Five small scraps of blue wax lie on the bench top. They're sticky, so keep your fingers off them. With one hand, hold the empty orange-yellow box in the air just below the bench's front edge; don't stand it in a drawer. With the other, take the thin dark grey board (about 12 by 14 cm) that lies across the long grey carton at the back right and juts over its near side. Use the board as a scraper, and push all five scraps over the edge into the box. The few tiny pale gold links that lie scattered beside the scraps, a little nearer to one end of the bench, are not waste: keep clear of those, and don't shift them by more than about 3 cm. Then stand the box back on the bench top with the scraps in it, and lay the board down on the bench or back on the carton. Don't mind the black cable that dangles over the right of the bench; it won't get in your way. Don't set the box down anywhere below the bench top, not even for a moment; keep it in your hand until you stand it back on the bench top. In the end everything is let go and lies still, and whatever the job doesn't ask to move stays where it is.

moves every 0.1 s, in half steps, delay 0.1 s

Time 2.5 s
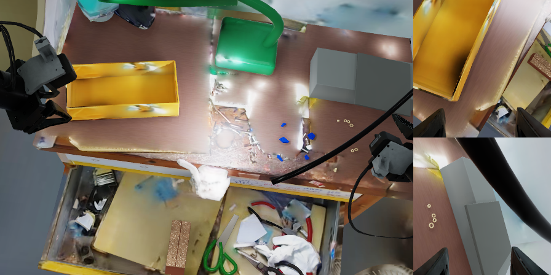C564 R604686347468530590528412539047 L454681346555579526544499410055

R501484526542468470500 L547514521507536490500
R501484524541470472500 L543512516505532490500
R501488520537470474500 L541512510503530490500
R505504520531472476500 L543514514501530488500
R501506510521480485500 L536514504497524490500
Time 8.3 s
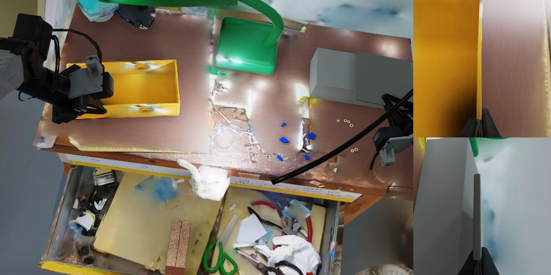C564 R607686366445515582496401515003 L468702355566575507510500401003

R461454490476502501498 L537420476504504498498
R471482490476502501498 L525434483506502498498
R477492491480502501498 L517450485
R480482493486502499498 L513460485
R482466497494502496498 L513458487
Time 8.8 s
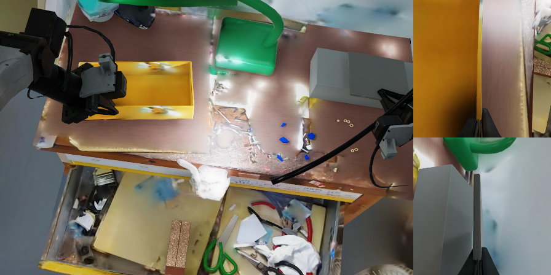C564 R603683364445525579499404530003 L474696351566575506508500400003

R480458499498500496498 L515454489504502498498
R482456501498500496498 L516452491506502498498
R484460503 L512454493506502498498
R488462505504500494498 L508454496508500498498
R490464507506498494498 L504454498508500498498
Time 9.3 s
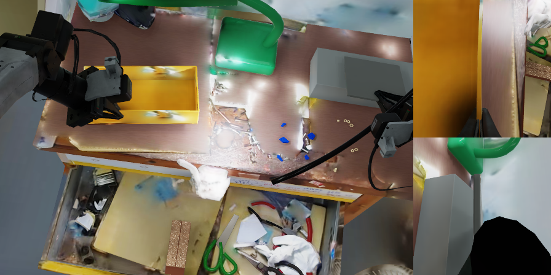C564 R601681362445530578500407535003 L477695350566575504507499400003

R492464506508498494498 L502456500508500498499
R492462508510498493498 L502458498506500498499
R492462508510498493498 L502460500506500498499
R492462508510498493498 L502460500508500498499
R492462508510498493498 L502460500508500498499
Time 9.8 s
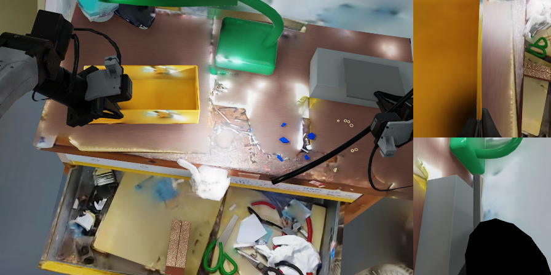C564 R601682362445531578500407537003 L477694349566575504507499400003

R492462508510498493498 L502460500508500498499
R492462508512498493498 L502460500506500498499
R492462508512498493498 L502460500506500498499
R492462508512500493498 L502460500508500498499
R492462508512498493498 L502460500508500498499
R492462508512498493498 L502460500508500498499
R492462508512498493498 L502460500508500498499
R492462508512498493498 L502460500508500498499
R492462508512498493498 L502460500506500498499
R492464508512500493498 L502460498506500498499
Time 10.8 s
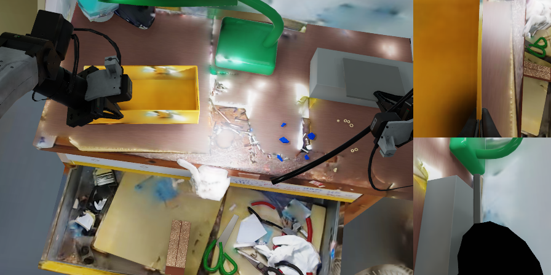C564 R600681362445530578499407536003 L477694349566575504507499400003

R496472506510500493498 L502460500506500498499
R500484504506500496498 L502460502508500498499
R502494504 L502460502508500498499
R502498502 L502460502508500498499
L502460500508500498499
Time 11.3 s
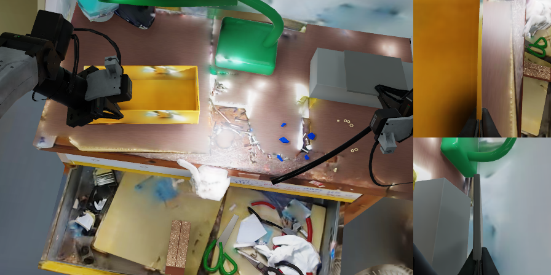C564 R600677363445529578497405532003 L477694349566575504507499400003

L502460500508500498499
L502464502508500498499
L502472500
L502478498
L502478498
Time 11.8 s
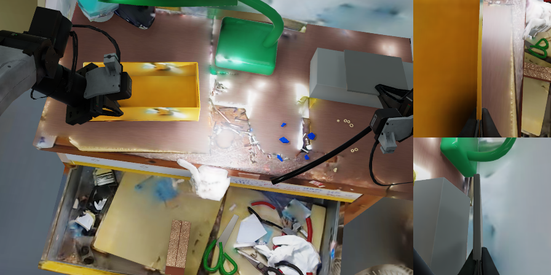C564 R600677363445529579496405532003 L477692350567574505507501400003

R494496500492502502498 L527478481
R484492499484502503498 L552478463502502500499
R478488495478500505498 L571476450502504500499
R480490495480500505498 L560474469506504500499
R481498491476500505498 L553476475508500500499
R479506487470502508498 L553480477508498500499
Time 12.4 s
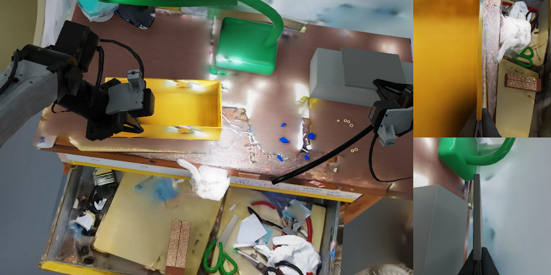C564 R597674364445534576497408539003 L489691340567574500501498400003

R473504487468502508498 L558484469508498502499
R477502487474502507498 L549480479510498501499
R479500487474502507498 L555478477510500499499
R479502487470502508498 L555478479510498499499
R475498487466502510498 L563480473508498500499
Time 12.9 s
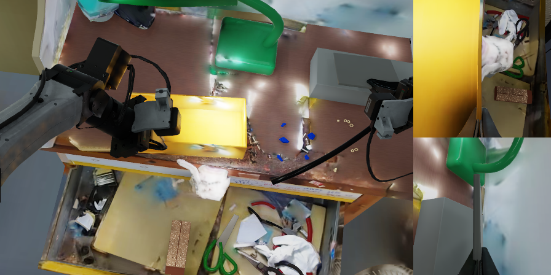C564 R593673363445543571499414551003 L500691331567574498500497400003

R479500487472502508498 L549480481508498500499
R479502483470502510498 L555478479510498499499
R477504481468502510498 L555478479510498499499
R473500483466502510498 L563478473510498499499
R477502485472502510498 L553478481510498499499
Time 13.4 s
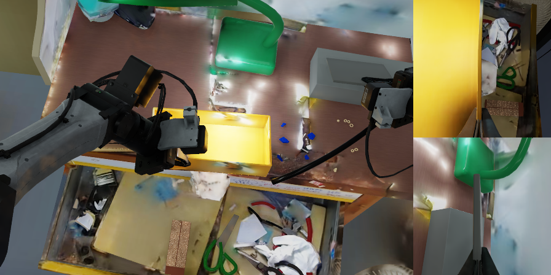C564 R589670363443551565500421561003 L512691323566575495496497400003

R477504483468504510498 L555478479510496497499
R477506481466504510498 L557478479510496497499
R473502483464504510498 L565478474510496497499
R477508483470502510498 L553476483510496497499
R479516481467504512498 L557476481510498497499
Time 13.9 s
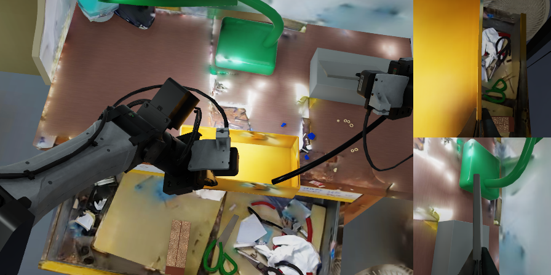C564 R585666362443557559501428570003 L525692313566575492493496400003

R477520481463504512498 L559476483510496497499
R473518485461504512498 L571476480512496495499
R477522487464502510498 L561476489512496495499
R477532485462502510498 L568474490512496493499
R477536485459504512498 L570478492510496495499
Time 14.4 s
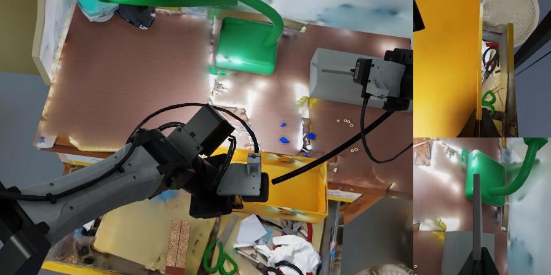C564 R581663361442562553503437577003 L535690303565575490490496401003

R473534487459504512498 L579482488510496495499
R479532485462504510498 L566492492510496495499
R477534485460504510498 L563508487508498498499
R475536487456504510498 L565518488506496500499
R473536491457502512498 L566516492508496498499
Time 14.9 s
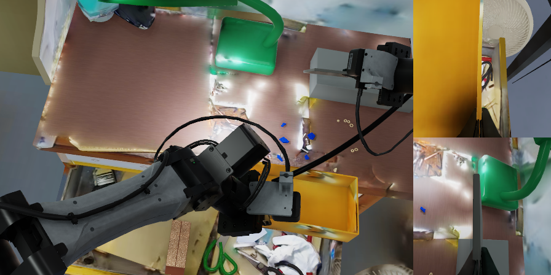C564 R578664362440567544505448585003 L547690297565575489488497401003

R469542490453502513498 L566532492508496496499
R467548488449504513498 L560546495508496496499
R473544485455504510498 L548540507510494495499
R473546485455504510498 L535552520510494495499
R475546485455504510498 L527558527512494493499
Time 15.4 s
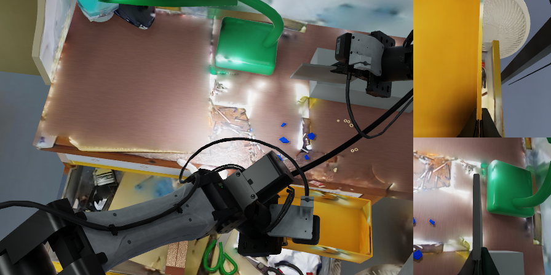C564 R573666364438571532506463593003 L554699291564576487486495401003

R477546487456504510498 L524562529512494491499
R475550485456504510498 L515582527510494495499
R477550483456504510498 L510586528508494496499
R477546485458504508498 L510578532510496495499
R483540483464504508498 L510552530510496495499
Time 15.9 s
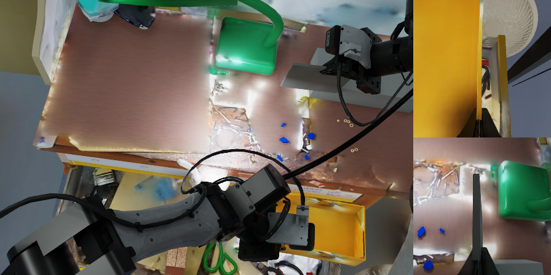C564 R569670366436573523508476597003 L556714292564576488487496401003

R485542479468504508498 L512538531510496493499
R489542479470502508498 L512532535510496493499
R491544482472502506498 L510534536510496493499
R491546482474502505498 L506536536508496496499
R491544480476502505498 L506528538508496496499
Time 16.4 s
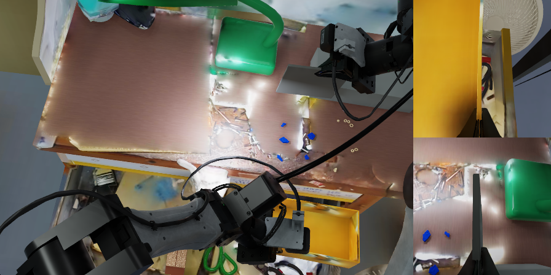C564 R568672366435574519508482598003 L556721292565575489487496401003

R491540480478502505498 L508520538510496495499
R491540480478502505498 L510510536510498493499
R491534480478502505498 L512494533510498493499
R491528480478502505498 L512482531510498491499
R493528480478502505498 L512480531510498493499
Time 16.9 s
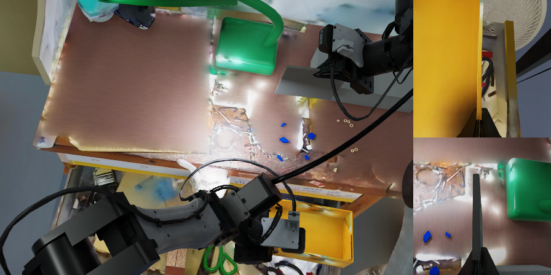C564 R568673366435574518508483598003 L556724293564576489487496401003

R493528482478502505498 L512484529510498493499
R493528482478502505498 L512484529510498493499
R493530484478502505498 L510484530510498493499
R493532482478502505498 L510484530510498493499
R493532482480502505498 L510484530510498493499
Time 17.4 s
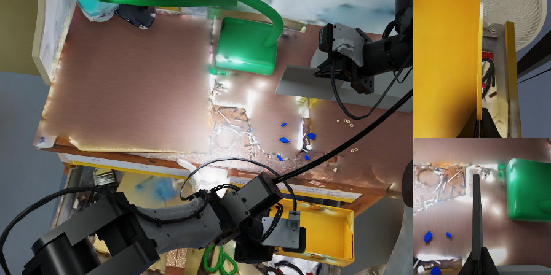C564 R568672366435574518508484598003 L556724294564576489487496401003

R493532482480502505498 L510484530510498493499
R493532482480502505498 L510484530510498493499
R493532482480502505498 L509486526508498494499
R493532482480502505498 L509490520506498496499
R493532482480502505498 L507496510
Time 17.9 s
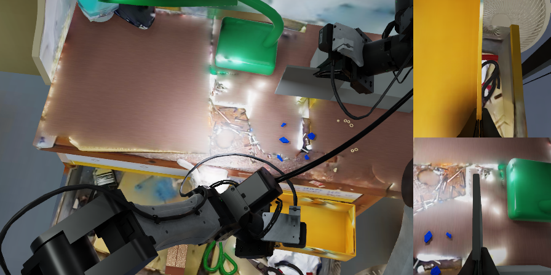C564 R568672366435574518508484598003 L557722297566575491488499401003

R493530482480502505498 L504498506
R495522484484502505498 L502502504
R495512488490500505498 L502502504
R497504490494500504498 L502502504
R496502492 L502502504
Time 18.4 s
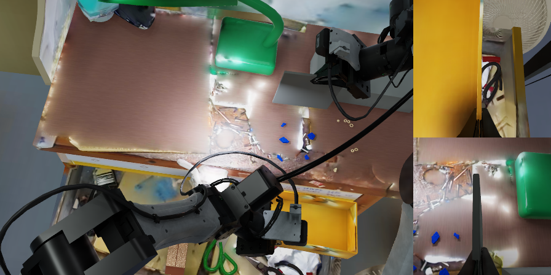C564 R567676365435575513509491599003 L557721297566574491488499401003

R498502494 L502502504
R496502494 L502502502
R498502494
R498502494
R498502494
R498502494
R498502494
R496502494
R496502494
R498500496
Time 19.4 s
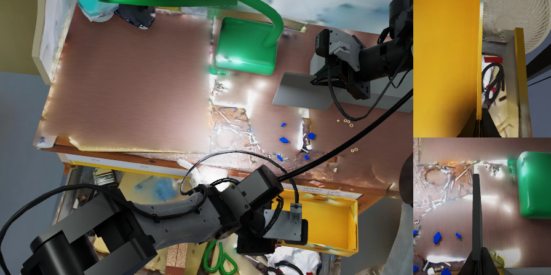C564 R567676364435575512509492599003 L557721297567574492488500401003

L500504498
L500504498
hold
hold
hold
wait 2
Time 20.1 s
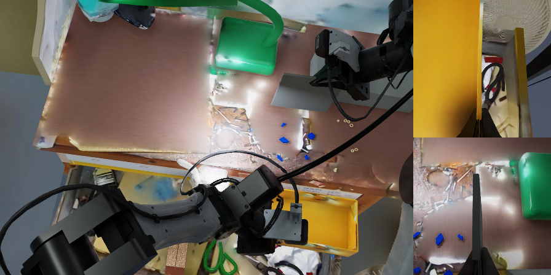C564 R567676364434574512509493599003 L557721298567574492488500401003

hold
hold
hold
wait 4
R500514498 L498500508
R500528496 L499502518
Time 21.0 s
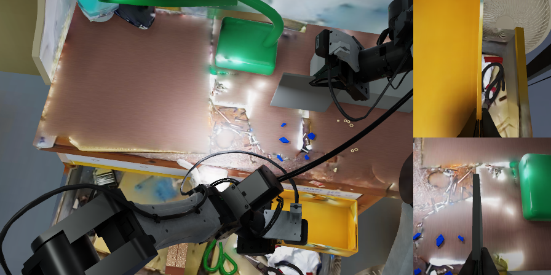C564 R567676364433574511509493599003 L558722298567574492488500401003

R500538494 L497502524
R500532498 L494504528
R502522504508500498498 L488506529
R506530502508500496498 L489506527
R503530480502500496498 L489506519
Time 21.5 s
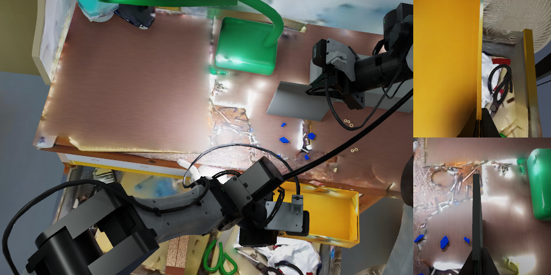C564 R566681361431572511510495599003 L559722302567574493488501401003

R502530458496500494498 L489504517
R501530438488500495498 L489502517
R500532422480500495498 L489502517
R499530408474502493498 L489502519
R501530400470502494498 L489502519
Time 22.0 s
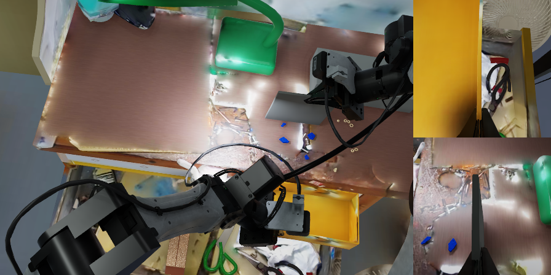C564 R565681354429570512508490599003 L559722302566574491487500401003

R500530398466504492498 L489502519
R502532398463504490498 L489502519
R504530396461504490498 L489502519
R506530392457504488498 L491502519
R506526388453502489498 L491502519
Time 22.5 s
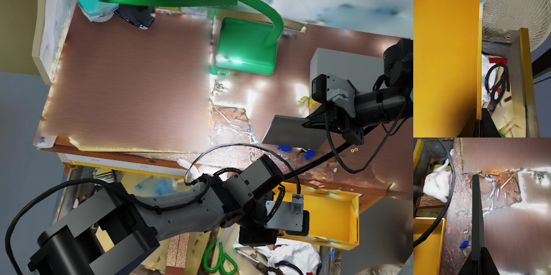C564 R563681341428569507508498600003 L558722301566574490486499401003

R506522386447502489498 L493500518
R511504413455502488498 L495498516504496500499
R517484441463502486498 L497498516506496500499
R519468473481500485498 L496496508506494500499
R516454501497500486498 L496492502506494500499
